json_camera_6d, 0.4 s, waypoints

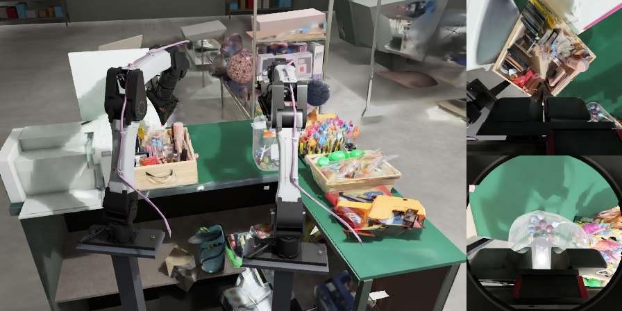R 139 -108 1440, -19 55 82, 92 -18 34, 26. L -244 -120 1347, -40 61 68, 60 -39 70, 0. Camera 771, 0 -87 -50
{"right": {"position": [0.139, -0.108, 1.440], "rotation": [-0.333, -0.818, 0.470, 0.924, -0.183, 0.335], "gripper": 0.026}, "left": {"position": [-0.244, -0.120, 1.347], "rotation": [-0.692, -0.689, 0.213, 0.601, -0.388, 0.698], "gripper": 0.000}}

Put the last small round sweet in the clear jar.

{"right": {"position": [0.139, -0.112, 1.441], "rotation": [-0.325, -0.824, 0.465, 0.927, -0.181, 0.327], "gripper": 0.000}, "left": {"position": [-0.244, -0.120, 1.347], "rotation": [-0.692, -0.689, 0.213, 0.601, -0.388, 0.698], "gripper": 0.000}}
